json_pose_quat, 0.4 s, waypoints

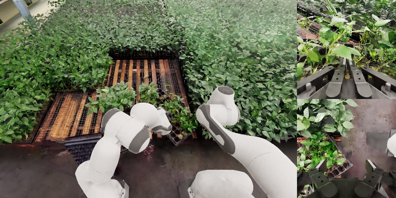R 334 -305 299, 0 -1 -100, -100 1 0, 85. L 529 -144 102, 52 -70 -49, -77 -63 10, 4. Camera -93 62 1107, 62 -1 -79, -1 -100 1
{"right": {"position": [0.334, -0.305, 0.299], "rotation": [0.001, 0.705, -0.709, 0.004], "gripper": 0.085}, "left": {"position": [0.529, -0.144, 0.102], "rotation": [0.253, 0.791, -0.346, 0.437], "gripper": 0.004}}

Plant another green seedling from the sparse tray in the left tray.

{"left": {"position": [0.510, -0.122, 0.147], "rotation": [0.255, 0.790, -0.353, 0.432]}}
